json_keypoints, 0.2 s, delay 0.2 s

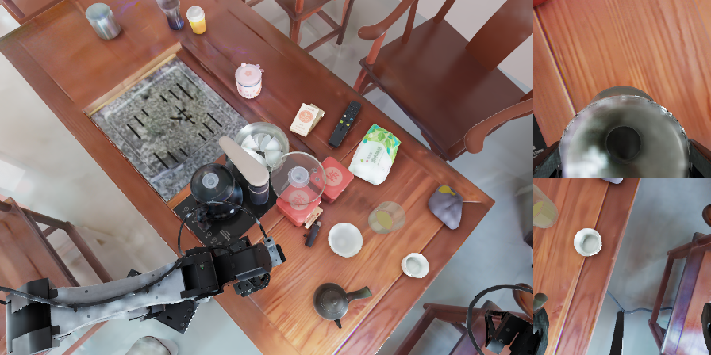R 274 -355 313, 46 1 -89, -1 -100 -2, 98. L 193 110 99, 32 -26 -91, -65 -76 0, 74. Camera 150 60 896, 30 14 -94, 43 -90 0
{"right": {"points": [219.4, -355.8, 419.6, 274.9, -295.7, 313.8, 273.5, -413.9, 312.0]}, "left": {"points": [154.9, 141.4, 208.3, 162.6, 73.9, 98.8, 223.3, 145.2, 99.2]}}

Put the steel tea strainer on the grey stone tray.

{"left": {"points": [154.9, 141.3, 247.1, 168.2, 78.9, 138.2, 218.9, 138.7, 138.4]}}
